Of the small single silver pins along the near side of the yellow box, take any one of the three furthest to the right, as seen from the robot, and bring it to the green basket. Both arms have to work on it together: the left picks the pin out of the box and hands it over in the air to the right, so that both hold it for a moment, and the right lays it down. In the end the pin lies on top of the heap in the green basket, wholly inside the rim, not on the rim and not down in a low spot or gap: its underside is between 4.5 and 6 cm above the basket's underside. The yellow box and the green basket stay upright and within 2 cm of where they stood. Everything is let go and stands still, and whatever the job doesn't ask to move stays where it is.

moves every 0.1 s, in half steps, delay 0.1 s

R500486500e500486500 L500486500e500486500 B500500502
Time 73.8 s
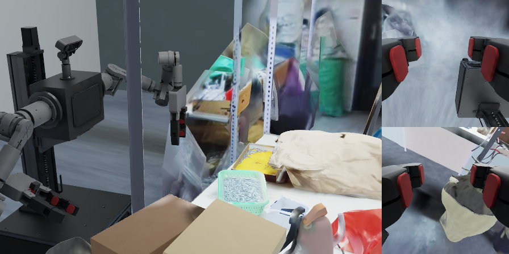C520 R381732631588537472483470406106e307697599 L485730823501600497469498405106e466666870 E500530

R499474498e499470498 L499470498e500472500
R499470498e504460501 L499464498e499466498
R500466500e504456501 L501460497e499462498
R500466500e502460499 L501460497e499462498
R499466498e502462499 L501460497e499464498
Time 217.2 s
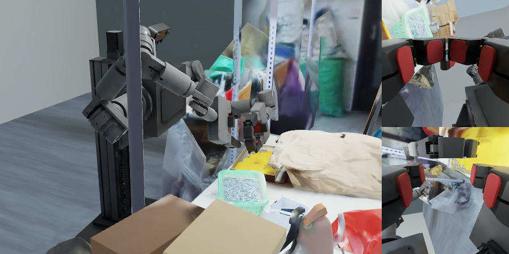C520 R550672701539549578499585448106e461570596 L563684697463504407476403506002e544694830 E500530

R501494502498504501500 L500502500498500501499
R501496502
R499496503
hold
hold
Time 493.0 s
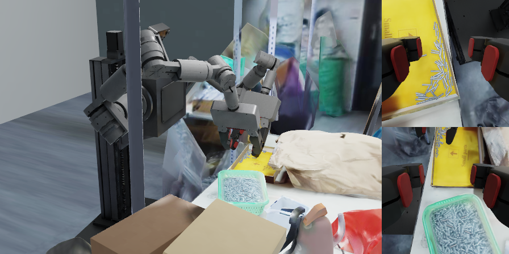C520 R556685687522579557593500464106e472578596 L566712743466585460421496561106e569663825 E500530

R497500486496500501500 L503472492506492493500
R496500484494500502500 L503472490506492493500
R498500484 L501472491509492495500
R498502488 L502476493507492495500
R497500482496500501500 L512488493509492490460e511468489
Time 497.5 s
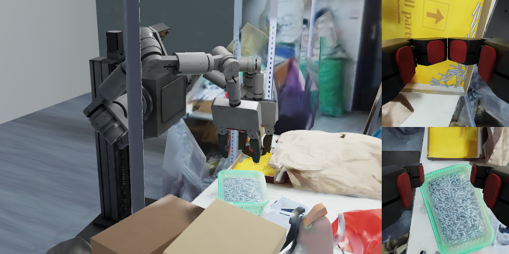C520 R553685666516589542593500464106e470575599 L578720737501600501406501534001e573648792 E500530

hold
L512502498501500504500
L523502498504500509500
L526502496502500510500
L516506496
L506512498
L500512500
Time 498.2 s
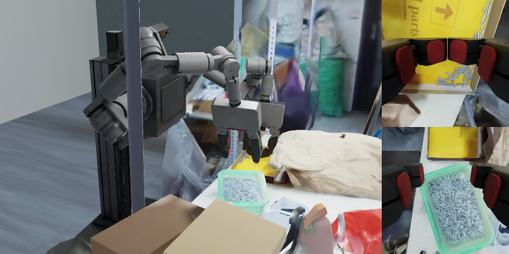C520 R553685666516589542593500464106e470575599 L583721737496600502406496534001e574646791 E500530

L500510500e495516491
L500508500e495516491
L500506500
L500504500
L498504501
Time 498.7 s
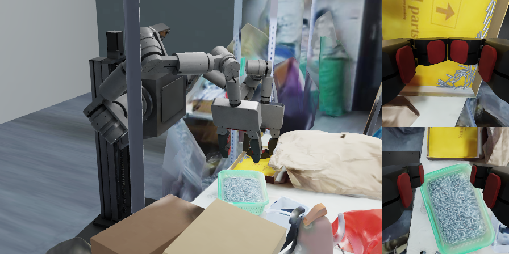C520 R553685666516589542593500464106e470575599 L583723737496600502406496534001e573648791 E500530

L499502498500506500500
L503502497500514500500
L503502497500520500500
L502500495500522500500
L502500493499524498500
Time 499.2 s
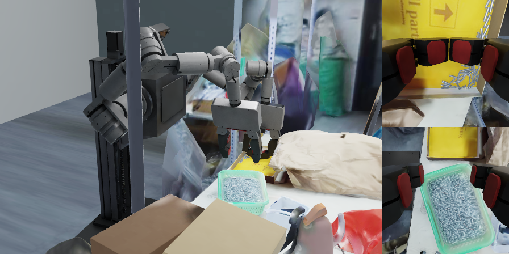C520 R553685666516589542593500464106e470575599 L583723736496600502411496546001e573648790 E500530

L502500495499526498500
L504500494500528500500e495504487
L503500492500530500500e494504483
L503500490499532498500
L501500491499534498500
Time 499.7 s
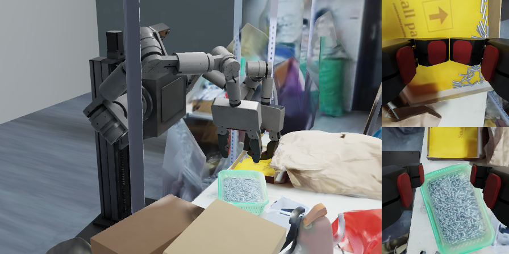C520 R553685666516589542593500464106e470575599 L584723734498600503426497567001e572648788 E500530

L501500491499534498500
L503500490500536500500
L500500489500536500500
L500500489499536498500e492510486
L498500490497538499500e492514486
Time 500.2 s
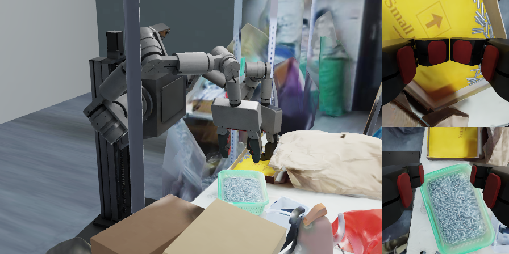C520 R553685666516589542593500464106e470575599 L585723732500600503452497588001e572646787 E500530

L498500490498538501500
L498500490500536500500
L498500488500536500500
L496500491497534499500
L495500491497534499500e495512493
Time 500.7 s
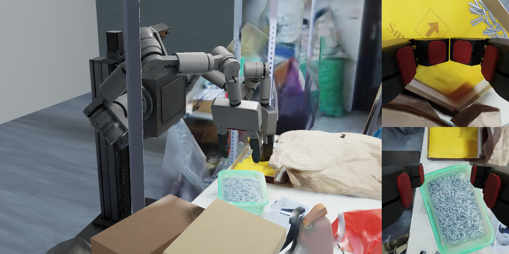C520 R553685666516589542593500464106e470575599 L584723729501600501484499599001e571647785 E500530

L495500491498534501500e493512488
L495500493500530500500
L495500493500528500500
L495500493500528500500
L495500493498524501500
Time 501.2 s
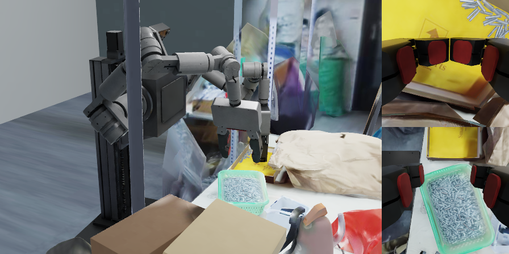C520 R553685666516589542593500464106e470575599 L583723727501600501512499599001e571648784 E500530

L496500495498522501500
L496500495500520500500
L497500497500518500500e495510491
L497498497500510500500e495512491
L497498499
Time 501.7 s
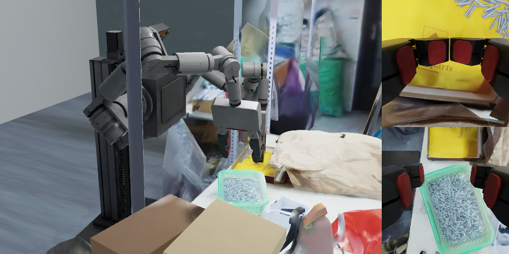C520 R553685666516589542593500464106e470575599 L582723726501600500528500596001e570648783 E500530

L500494500
L500492500
L500486500
L500480500
L500486500
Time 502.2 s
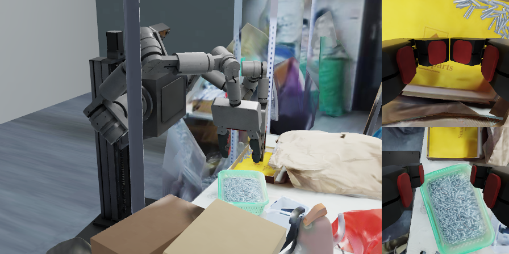C520 R553685666516589542593500464106e470575599 L582721726501600500528499596001e570648783 E500530

L498496501
hold
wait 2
L497492508488500502500
L494484517476498505500
L495486521479498506500
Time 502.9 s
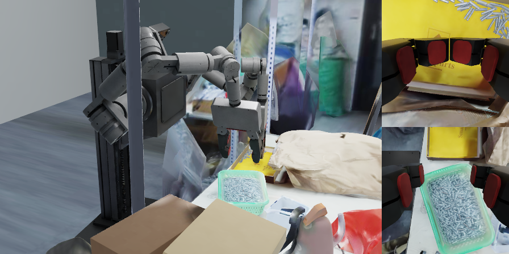C520 R552685666516589542593500464106e470575599 L581718727500600491528508596001e571650788 E500530

L493486520481496505500
L490484519477496507500
L490484519477496507500
L491480516479492506500e501520575
L490478512479490508500e498514574
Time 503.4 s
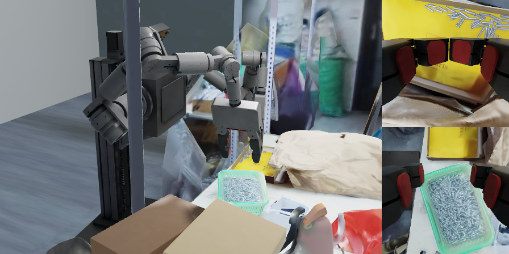C520 R553685666516589542593500464106e470575599 L579713731495596472523528593001e572658805 E500530

L490478512481490507500
L490478512482486509500
L489476511483484511500
L493482509486486508500
L490484512491482510500
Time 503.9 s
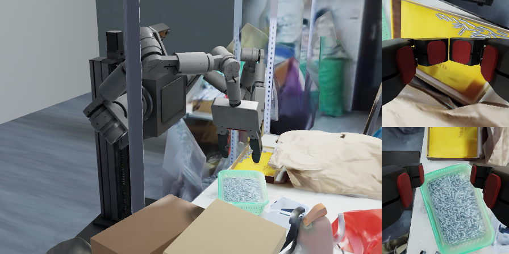C520 R553685666516589542593500464106e470575599 L576707734493590456509544589001e571663819 E500530

L487484516495474515500e495502536
L491488510498482511500e497496527
L492492514503484514500
L491492521505478519500
L492494514504484511500
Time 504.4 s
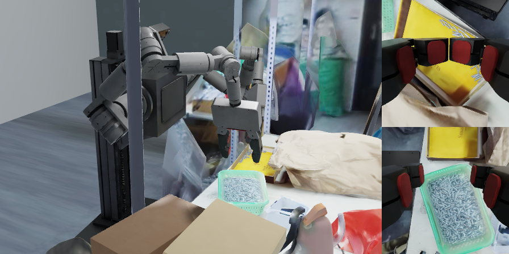C520 R553685666516589542593500464106e470575599 L574705738490588454488544589001e570663824 E500530

L493494515507486512500
L491494523510480520500
L492494524512478525540
L493494522511478524540e508470516
L496496512505486513540e505476519
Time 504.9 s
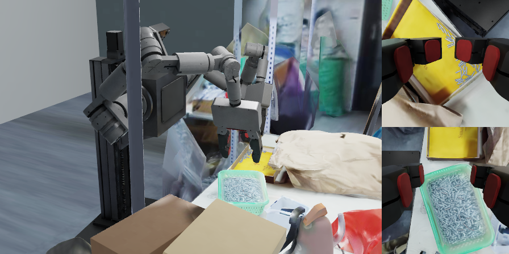C520 R553685666516589542593500464106e470575599 L572703744481589460463531587047e571658825 E500530

L497496510506486515540
L495498515510480522540
L497496514512474521535
L497498510510474520538
L497502503510472520513
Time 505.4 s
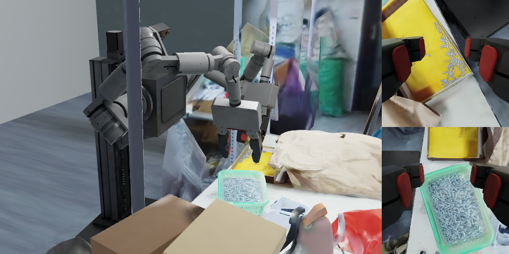C520 R553685666516589542593500464106e470575599 L571703747474589462443517580106e572654826 E500530

L495506498509470518500
L496508495507478512500
L495508493505484509500
L497508493505488507500
L498508494503490507500
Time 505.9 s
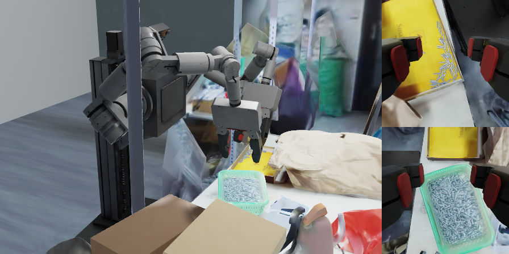C520 R553685666516589542593500464106e470575599 L570704746471588463427505568106e572654827 E500530

L498508494502490506500
L497506497501492504500
L499504496501494502500
L499504496501496502500
L498506494501496504500
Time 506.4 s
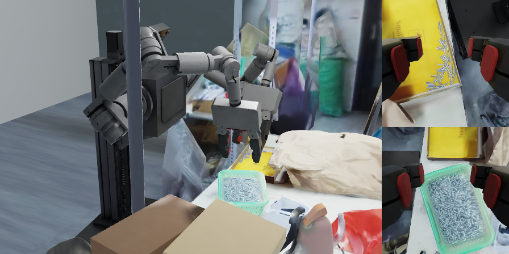C520 R553685666516589542593500464106e470575599 L570706745470588462423502564106e572655826 E500530

L499506496501494504500
L499504498503494501500
L499504496503496501500
L499504496
L499504496501496502500
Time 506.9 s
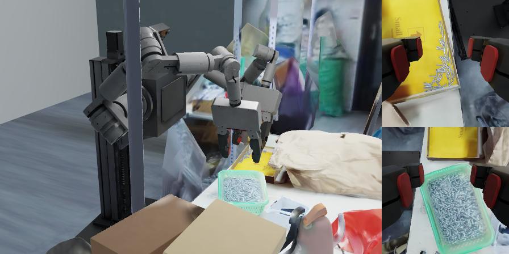C520 R553685666516589542593500464106e470575599 L569707744470588462420499560106e572656826 E500530

L499504496
L499502496501496502500
L499502498501496502500
L499504498501496502500
L499504496501496502500
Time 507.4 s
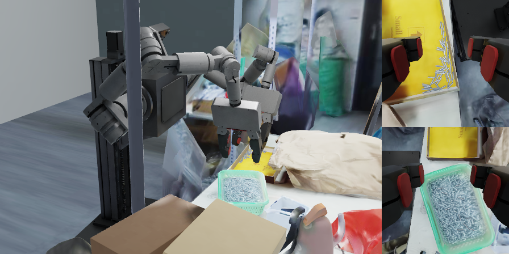C520 R553685666516589542593500464106e470575599 L569708743470587462418497557106e572657826 E500530

L499504496501496502500
L499502498
hold
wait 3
L498502488503488501500
L497504480503476503500
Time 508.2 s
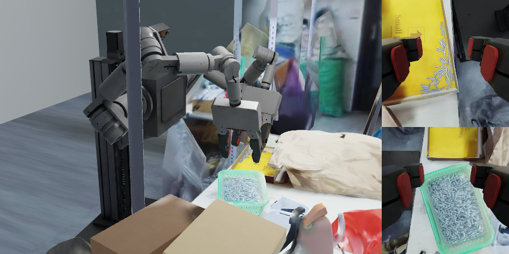C520 R553685666516589542593500464106e470575599 L569708742471587461415495553106e571658826 E500530

L498504484503482501500
L499504485502484499500
L498504484502482499500
L495504482503482501500
L498502490503490501500
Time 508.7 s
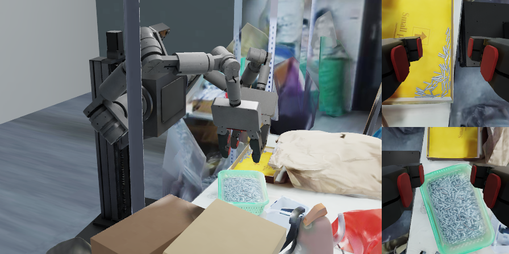C520 R553685666516589542593500464106e470575599 L568709738477588458407494537106e571660826 E500530

L499502492502490499500
L498502488502486499500
L497502486502486499500
L498502490503488501500
L499502492501492502500
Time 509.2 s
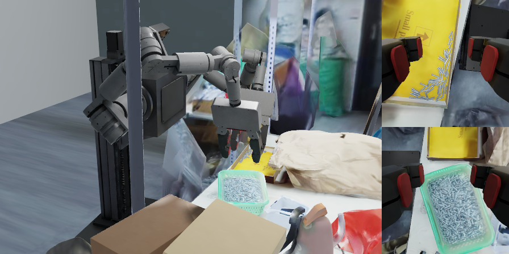C520 R553685666516589542593500464106e470575599 L568710735482589458404493527106e570661826 E500530

L499502492500492500500
L499502492500490500500
L499502492502492499500
L500502494502492499500e504492505
L498500494500494500500e503492507
